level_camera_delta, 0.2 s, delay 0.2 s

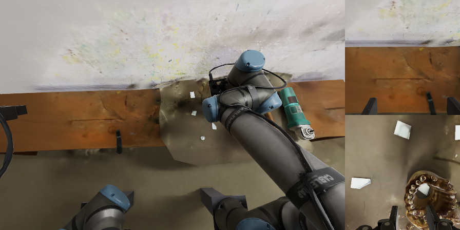R 248 646 289, 0 100 0, -9 0 100, 40. L -398 313 119, -2 87 50, 100 0 5, 87. Camera 736, 1 95 33, 100 -1 0

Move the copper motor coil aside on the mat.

R494502498500497500501 L500500500500500500501
